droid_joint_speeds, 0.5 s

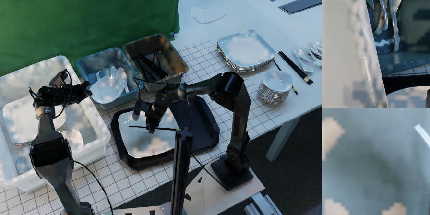R joints 36 98 -55 13 33 -29, 272 -65 55, 16 27 -95, 82 -57 -2, 4. L joints -6 99 -77 -53 51 21, 423 121 206, 40 -65 -65, -15 -74 66, 2. Camera -410 213 1142, 55 -27 -79, -44 -90 0

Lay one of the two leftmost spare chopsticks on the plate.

[0.06, 0.09, 0.00, 0.03, -0.11, 0.00, 1.00, 0.00, 0.00, 0.00, 0.00, 0.00, 0.00, 1.00]
